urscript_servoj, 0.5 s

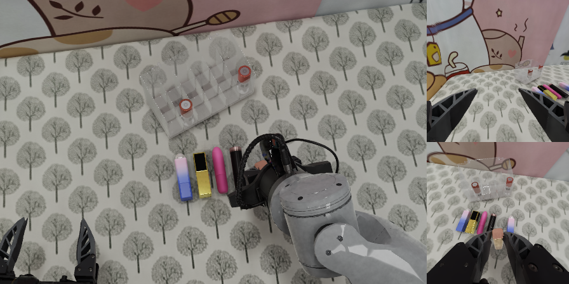R joints -72 -50 55 -128 108 50 -82, 409 -124 104, 56 10 -82, 17 -99 0, 23. L joints 136 -76 -94 -136 -9 13 -4, 363 194 135, 96 -17 -24, -18 -98 -2, 79. Camera 150 -5 952, 35 -5 -93, -15 -99 0
servoj([-1.2541, -0.8711, 0.9633, -2.2395, 1.8799, 0.8719, -1.4306]) # right
rq_move(180) # right
servoj([2.3653, -1.3296, -1.6345, -2.3720, -0.1645, 0.2198, -0.0674]) # left
rq_move(0) # left

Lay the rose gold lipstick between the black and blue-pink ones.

servoj([-1.2521, -0.8096, 0.8614, -2.1923, 1.7398, 0.7830, -1.2696]) # right
rq_move(190) # right
